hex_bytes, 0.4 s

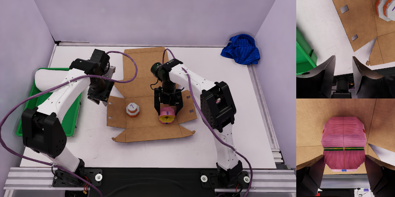R 85 879 463, 0 99 -11, 100 0 1, 71. L -200 795 468, 6 97 24, 96 0 -28, 31. Camera 943, 0 85 52, 100 0 0

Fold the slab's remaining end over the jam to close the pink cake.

7BC80B8007FBB60804ABB800800800800800800A72
